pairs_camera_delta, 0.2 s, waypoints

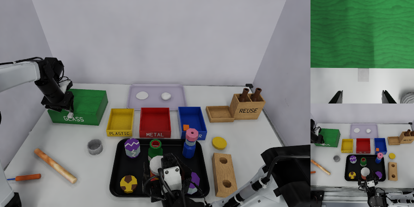R 17 174 566, -25 -64 73, -97 15 -20, 87. L -375 25 816, 1 55 83, 100 6 -5, 49. Camera 677, 1 -75 -66

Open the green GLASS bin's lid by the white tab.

R: grip=+1 | L: position x=+1 y=+0 z=+1 rotation rx=+0.1 ry=+0.3 rz=+0.2 grip=+1
